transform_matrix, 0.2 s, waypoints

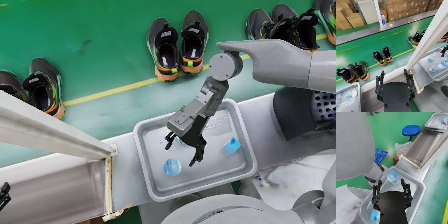R 223 0 200, -58 57 -59, 77 61 -17, 70. L 262 422 340, 76 -30 -58, -38 -92 -3, 70. Camera 180 50 942, 21 -6 -98, -29 -96 0
right matrix: -0.261 0.774 -0.576 0.223 0.553 0.609 0.568 0.000 0.791 -0.171 -0.587 0.200; gripper: 0.070
left matrix: 0.528 -0.381 0.759 0.262 -0.240 -0.924 -0.297 0.422 0.814 -0.025 -0.580 0.340; gripper: 0.070

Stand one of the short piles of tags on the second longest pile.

right matrix: -0.276 0.784 -0.556 0.223 0.657 0.576 0.487 0.000 0.702 -0.230 -0.674 0.180
